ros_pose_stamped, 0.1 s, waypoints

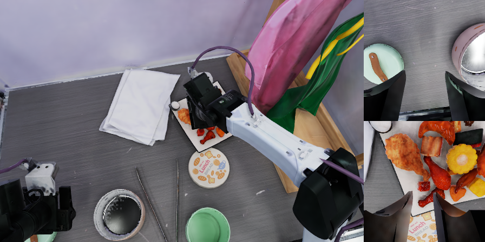R 448 -133 91, 49 1 -87, 1 -100 0, 32. L 261 296 123, 45 -10 -89, -20 -98 1, 57. Camera 147 2 769, 42 -10 -90, -22 -98 0
right_pose: {position: {x: 0.4484, y: -0.1328, z: 0.0907}, orientation: {x: -0.967, y: -0.005, z: -0.256, w: 0.002}}
right_gripper: {position: 0.0317}
left_pose: {position: {x: 0.2607, y: 0.2960, z: 0.1230}, orientation: {x: 0.966, y: -0.098, z: 0.237, w: 0.027}}
left_gripper: {position: 0.0570}

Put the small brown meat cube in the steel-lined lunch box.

right_pose: {position: {x: 0.4470, y: -0.1338, z: 0.0849}, orientation: {x: -0.968, y: -0.007, z: -0.250, w: 0.001}}
right_gripper: {position: 0.0303}
left_pose: {position: {x: 0.2559, y: 0.3877, z: 0.1163}, orientation: {x: 0.984, y: -0.020, z: 0.176, w: 0.001}}
left_gripper: {position: 0.0576}
